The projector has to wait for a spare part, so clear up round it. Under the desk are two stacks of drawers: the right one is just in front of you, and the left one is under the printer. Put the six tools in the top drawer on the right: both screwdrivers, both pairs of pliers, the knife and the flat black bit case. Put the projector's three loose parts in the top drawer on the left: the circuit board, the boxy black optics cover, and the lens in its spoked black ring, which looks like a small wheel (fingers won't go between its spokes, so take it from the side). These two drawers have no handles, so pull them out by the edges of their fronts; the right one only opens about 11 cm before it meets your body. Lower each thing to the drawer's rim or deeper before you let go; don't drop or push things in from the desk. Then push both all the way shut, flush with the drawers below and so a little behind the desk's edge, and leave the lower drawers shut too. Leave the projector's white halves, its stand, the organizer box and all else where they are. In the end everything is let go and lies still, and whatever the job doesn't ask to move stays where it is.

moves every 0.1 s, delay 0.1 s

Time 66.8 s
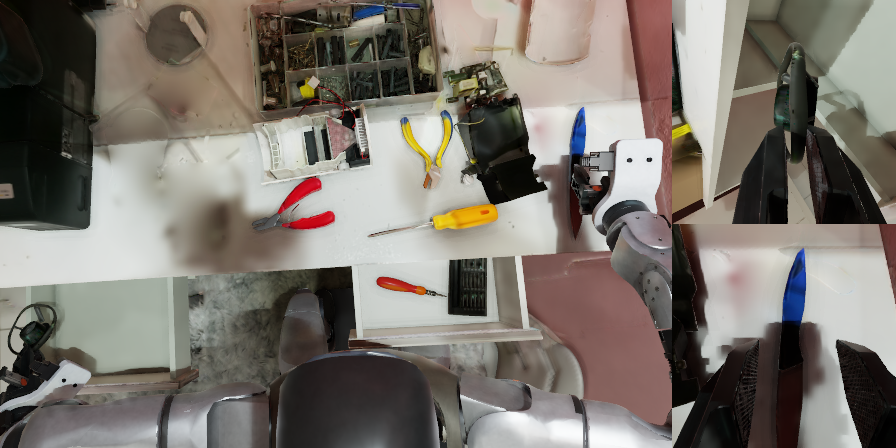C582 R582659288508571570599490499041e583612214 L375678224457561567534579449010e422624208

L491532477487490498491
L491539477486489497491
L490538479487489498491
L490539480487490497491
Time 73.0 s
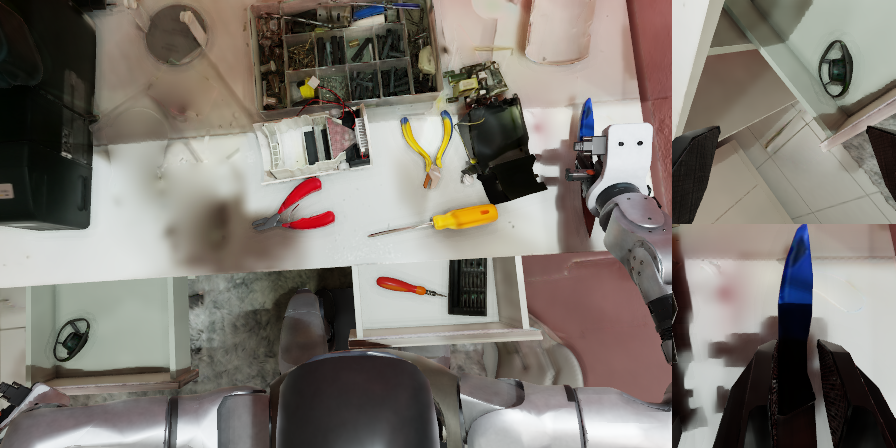C582 R583664294508571570599489499020e582611221 L380665213460578549552563442081e425611210

hold
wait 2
R490491494499493498490
R480482487498485496490
R475479480498479493490
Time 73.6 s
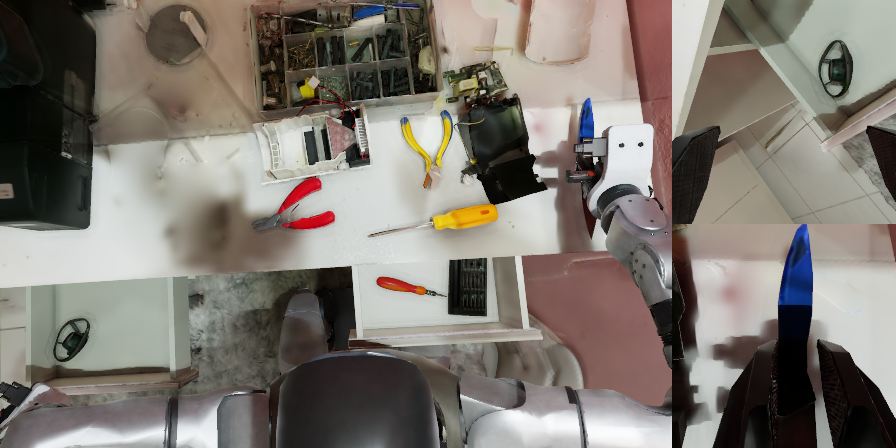C582 R581660293504570571599488506020e582612218 L380665213460578549552563442081e425611210

R473482477498477492490
R473485475499477493490
R473486474500477494490
R474489472502477494490
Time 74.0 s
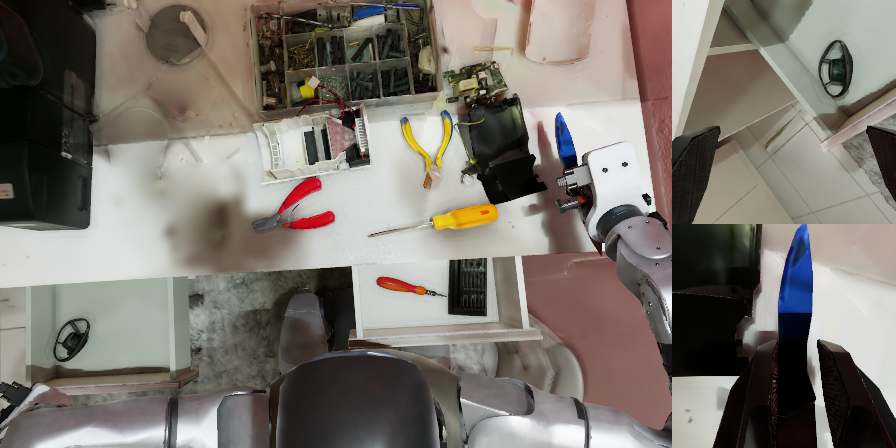C582 R570653283487570570592481535020e583615208 L380665213460578549552563442081e425611210

R475492470502477494490
R476495469503476495490
R476497468503476496490
R476499467503476497490
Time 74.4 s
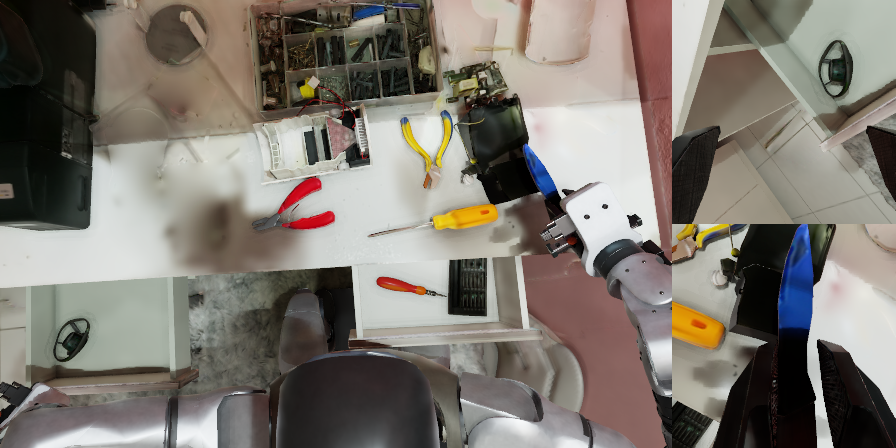C582 R564650273473567569580476555020e582618198 L380665213460578549552563442081e425611210

R476501466503476498490
R476504466503475499490
R476507466502475499490
R475510466501475500490
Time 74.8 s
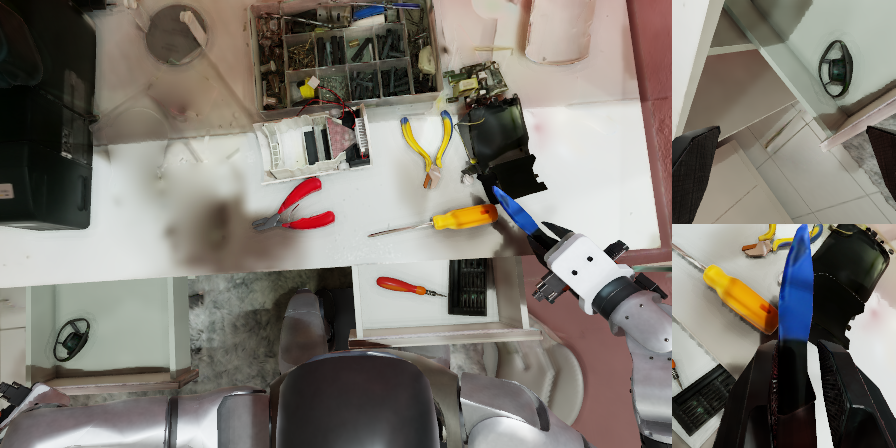C582 R556649262455563563562471573020e578623188 L380665213460578549552563442081e425611210

R475511467501475500490
R476514469500475500490
R476516470499476500490
R476520473499476500490
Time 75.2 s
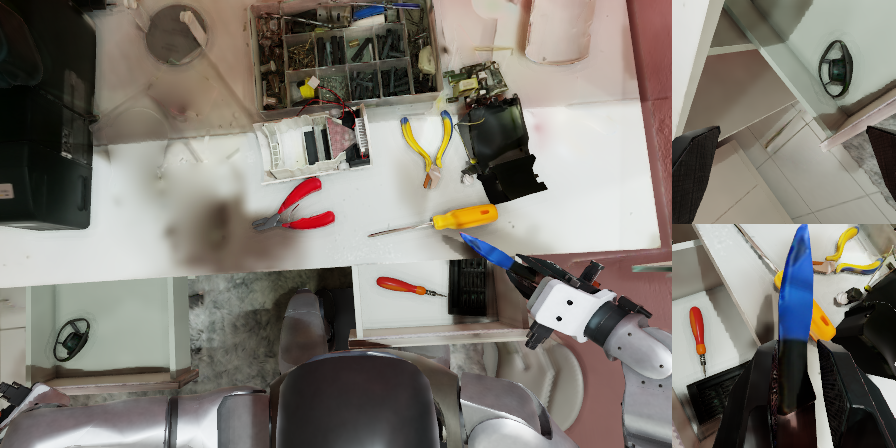C582 R549652252440562551538467586020e575628183 L380665213460578549552563442081e425611210

R476524476499476500490
R477532481498476498490
R478538484497477497490
R485528487496484498490
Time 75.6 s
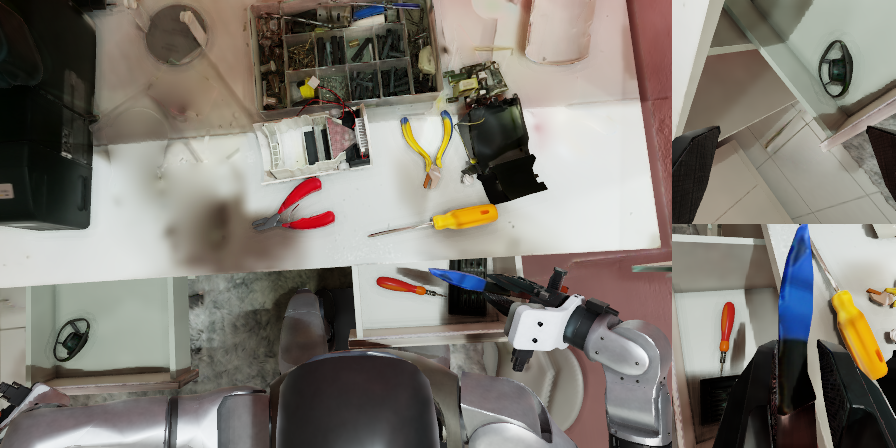C582 R543661247430562536514463592020e575633185 L380665213460578549552563442081e425611210

R486530487495484496490e508499512
R486535487496484495490e509501515
R486533488497484495490
R487535487497485495490
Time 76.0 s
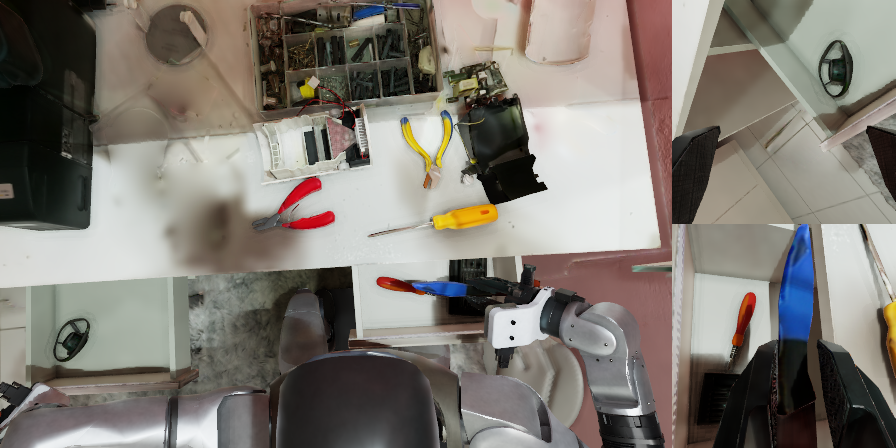C582 R539671245430567524497463593020e577636189 L380665213460578549552563442081e425611210

R487539486497484493490
R489530487496488495490
R491527486496489495490
R492526487497489495490
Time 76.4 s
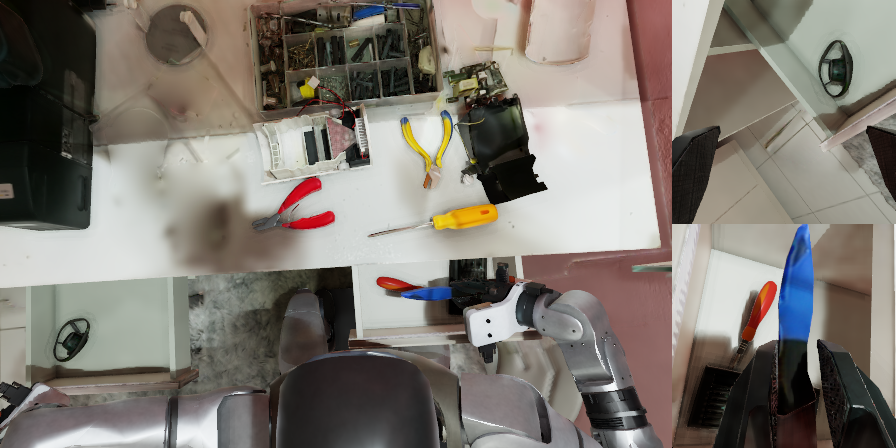C582 R537682244432572515483464592020e578640193 L380665213460578549552563442081e425611210

R492527488498489495490
R493524486497490495490
R494515487497493497490
R495507489497496499490
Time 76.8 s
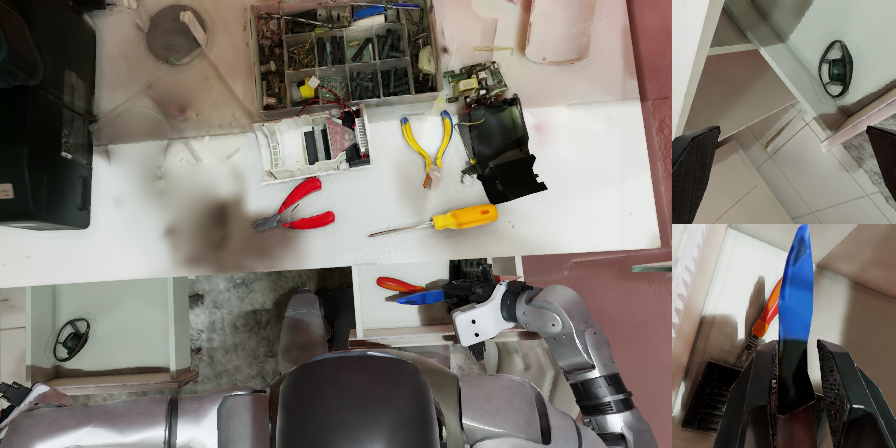C582 R535690243436576510472465589020e578643196 L380665213460578549552563442081e425611210

R496502491497497501514
R496500492497498501513
R496500492497498501510
R495500492497498501500
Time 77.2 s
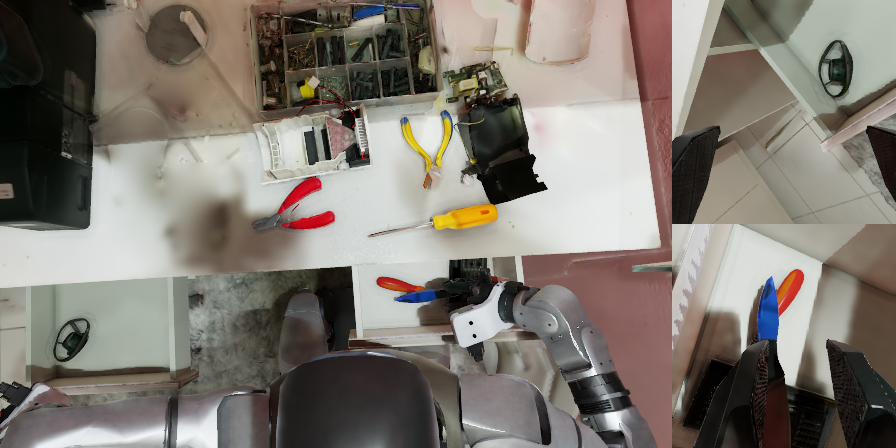C582 R535690242436577509471465589031e578643196 L380665213460578549552563442081e425611210

R496500494498498501500
R498500496
R499500497
R504483499499499500500
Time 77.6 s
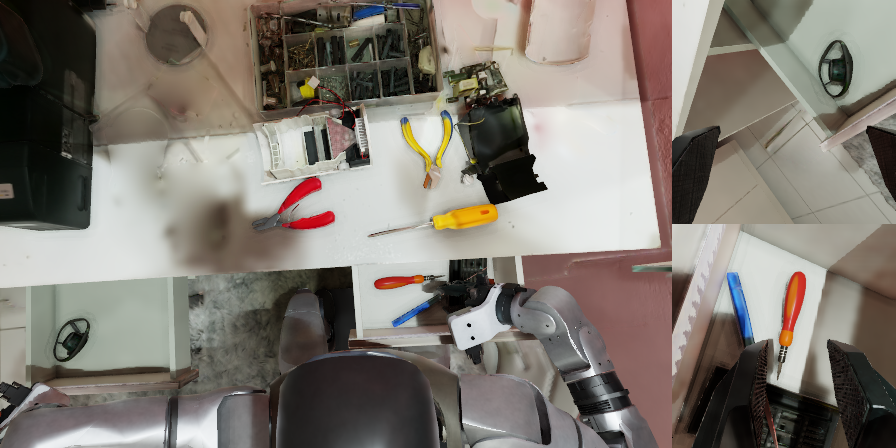C582 R535690241436576507470467589031e579641196 L380665213460578549552563442081e425611210

R509466500498498500500
R508454505497497500507
R504451509496496501507
R497451511494495501512
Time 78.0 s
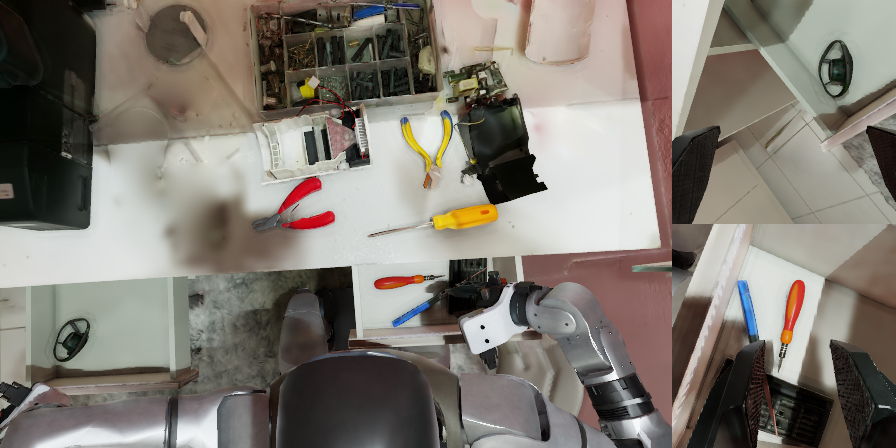C582 R537677241436577500466471589037e582635199 L380665213460578549552563442081e425611210

R492452512491495501510
R493469509494498500505
R497485505497501501500e502488509
R501496503e500495500
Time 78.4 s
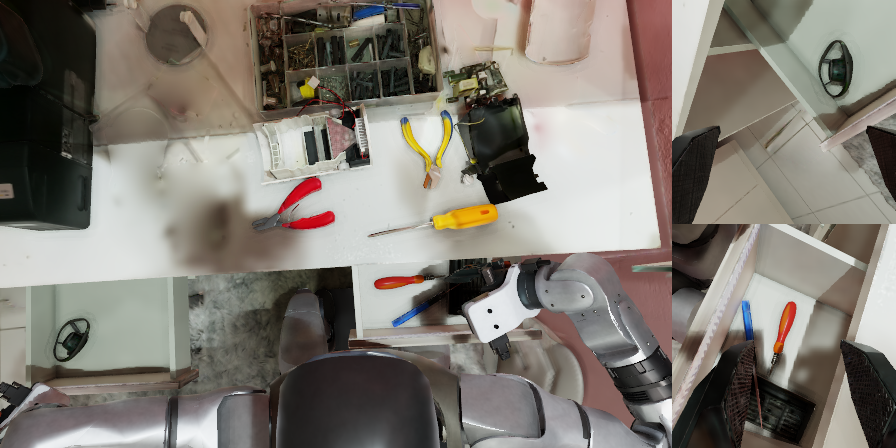C582 R534666242436576490461479590046e584628206 L380665213460578549552563442081e425611210

R502498504
R502498506
R502499505
R502499504
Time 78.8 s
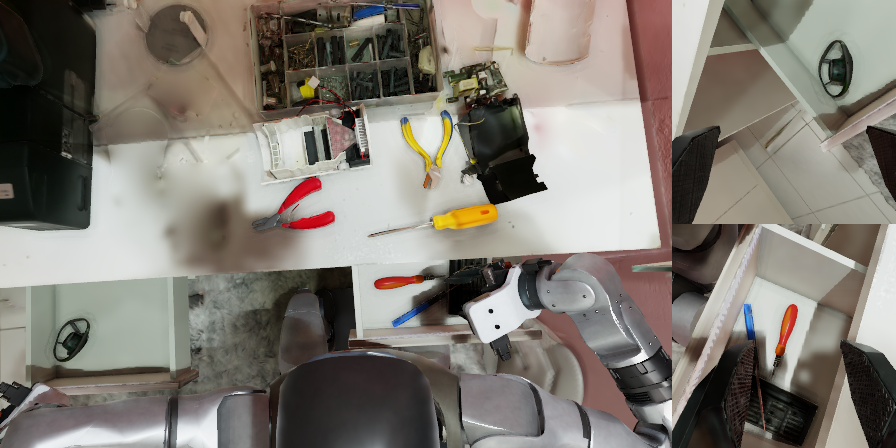C582 R534665243435576490462479590046e584627206 L380665213460578549552563442081e425611210

R501499503
hold
hold
hold
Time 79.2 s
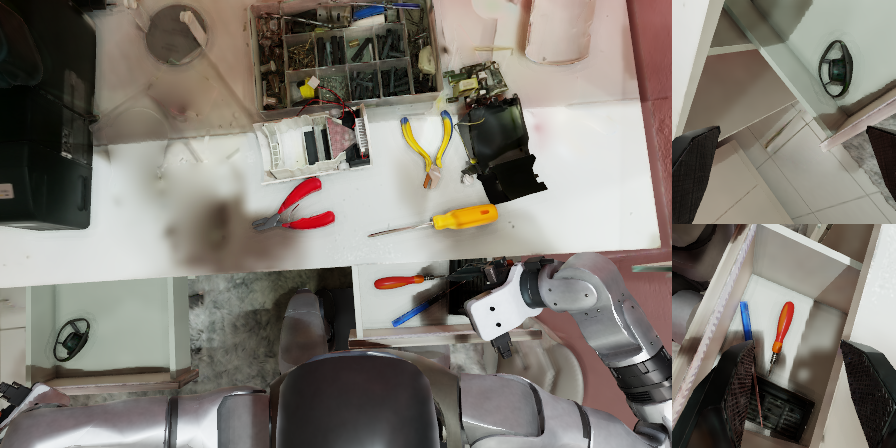C582 R535665244435576491462478590046e585627206 L380665213460578549552563442081e425611210

hold
R506488510503506497500
R512476520505511494500
R514473528506515490500
R513476531506515489500
R510484533504514487500
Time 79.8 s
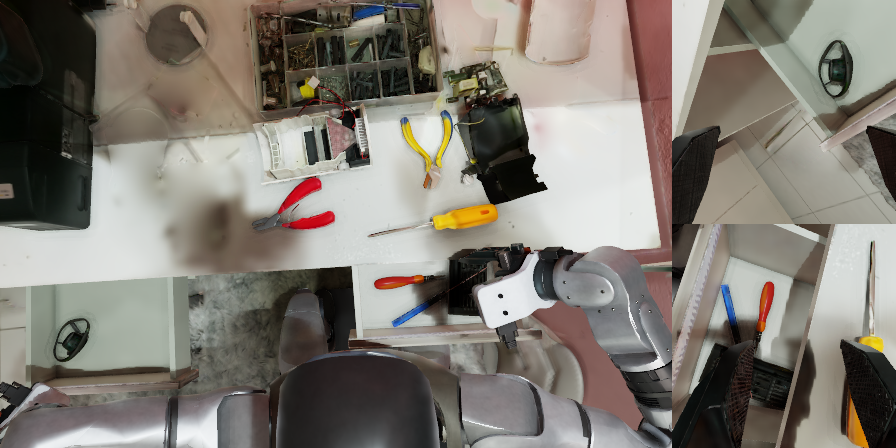C582 R539657253445583506473475593046e585623210 L380665213460578549552563442081e425611210

R507490532503513488500
R506494526502511491500
R505497522500509494500
R504499520499506495500
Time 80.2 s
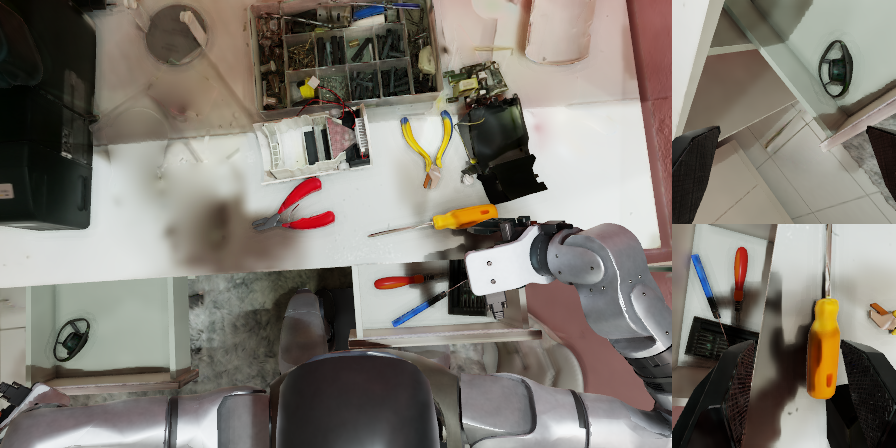C582 R540655262456589512479477595046e584616217 L380665213460578549552563442081e425611210

R503501518498505495500
R503501515498504497500
R503500513498504498500
R503500511499503498500
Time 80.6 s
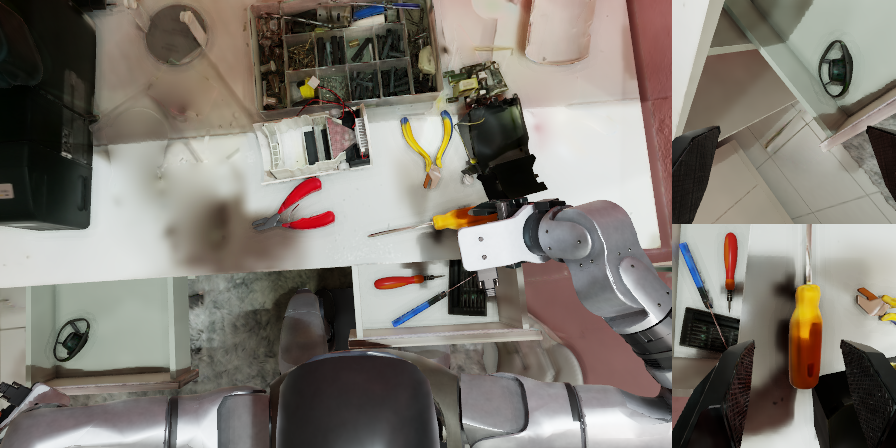C582 R540655266461591511481480596046e582611221 L380665213460578549552563442081e425611210

R503501510499502498500
R503501509499502498500
R503500509500503498500
R502500508500503498500
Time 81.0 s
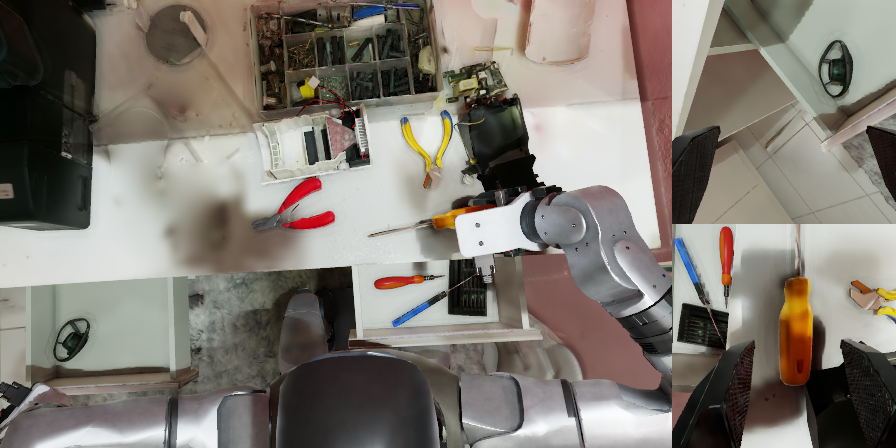C582 R540656268463592510482482597046e580609224 L380665213460578549552563442081e425611210

R502500506
R503500504
R503499503
R503499503
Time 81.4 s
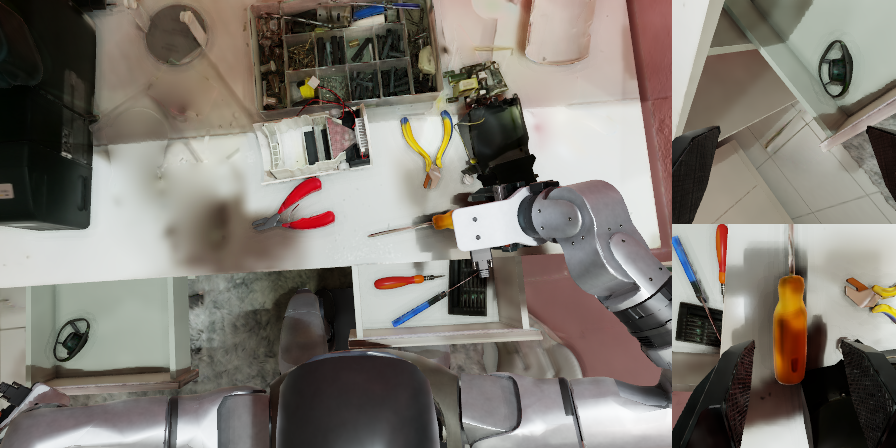C582 R540656269464593510482483597046e579608225 L380665213460578549552563442081e425611210

R503499502
R502500502
R502500502
R502500502
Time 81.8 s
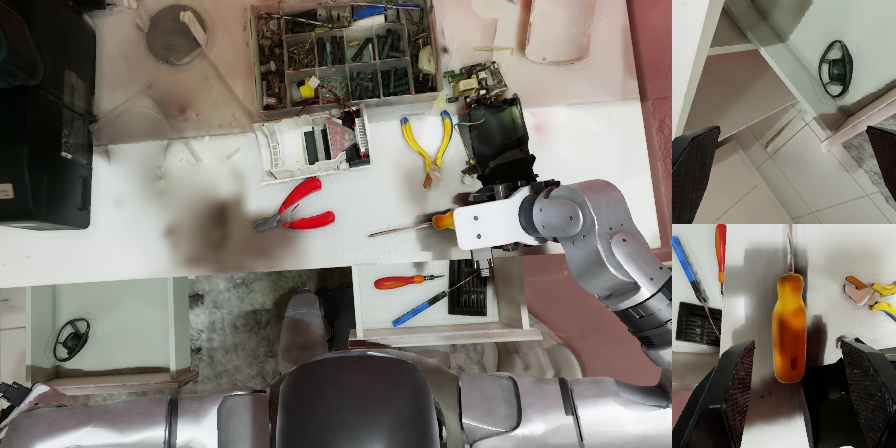C582 R541656270464593510483483597046e579608225 L380665213460578549552563442081e425611210

hold
hold
hold
R498515502
R495529503
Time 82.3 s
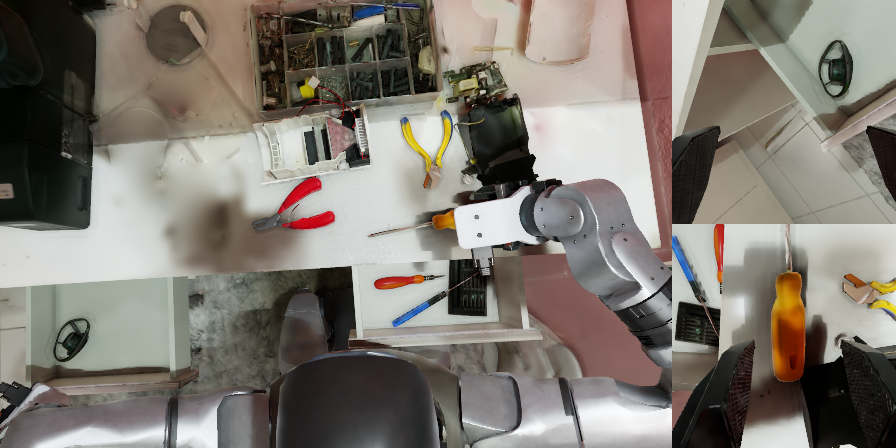C582 R541657270464593511484483597046e579607226 L380665213460578549552563442081e425611210

R493538503499501500500
R493533502
R494528501
R496518502
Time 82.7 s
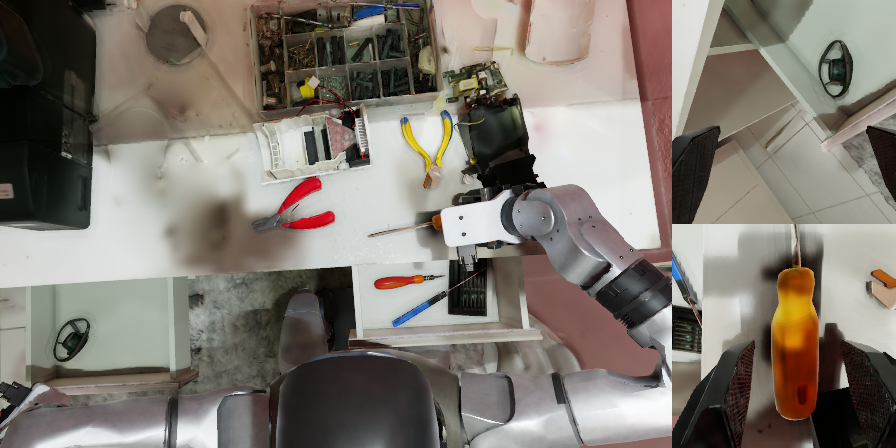C582 R540670271465593510485484598046e577607230 L380665213460578549552563442081e425611210

R496512501
R497505501500500501460
R498502499499500501460
R499500499499500501468
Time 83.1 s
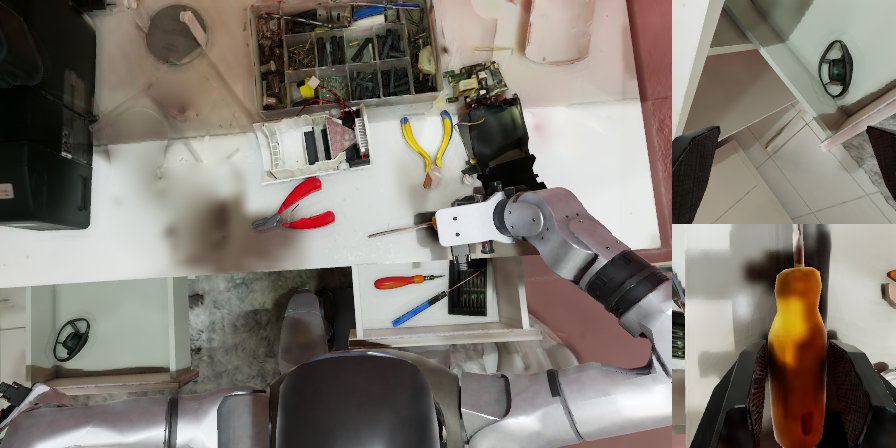C582 R539673271465593510485484597030e576606233 L380665213460578549552563442081e425611210

R499499499499500501471
R499500499500500500471
R498500499500500500471
R498492498
